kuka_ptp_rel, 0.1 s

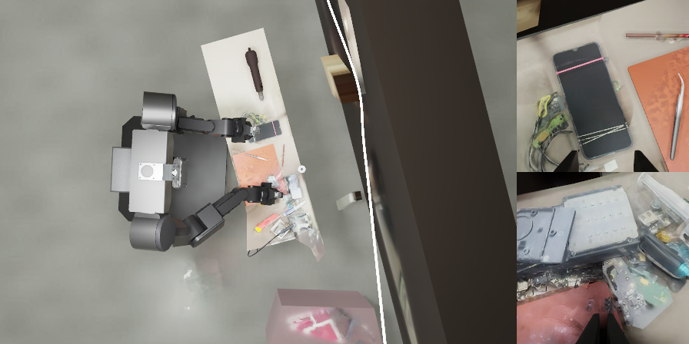R joints -14 6 45 -65 -29 -36 16, 577 -80 16, 77 1 -63, 2 -100 0, 4. L joints -14 -1 -6 119 -2 5 -69, 428 182 171, 58 0 -81, 0 -100 0, 31. Torso joints 20. Base. Camera 413 13 2005, 3 0 -100, 100 5 3

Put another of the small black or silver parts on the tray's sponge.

R: PTP_REL {A1 -0.10, A2 -0.01, A3 -0.02, A4 -0.08, A5 -0.01, A6 0.03, A7 0.06}
R: GRIP(0.0)
L: GRIP(32.0)
